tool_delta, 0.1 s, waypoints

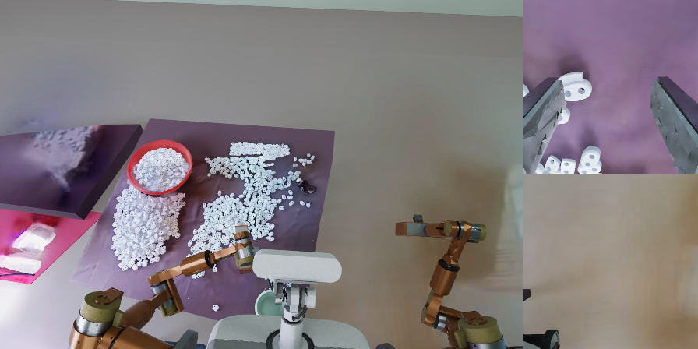R 543 1195 391, 2 96 29, 100 0 -7, 84. L -64 1303 326, -1 100 3, 11 3 -99, 37. Camera 1358, 0 89 46, 100 0 0

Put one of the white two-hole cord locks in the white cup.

R500500500 L487475507496500489499
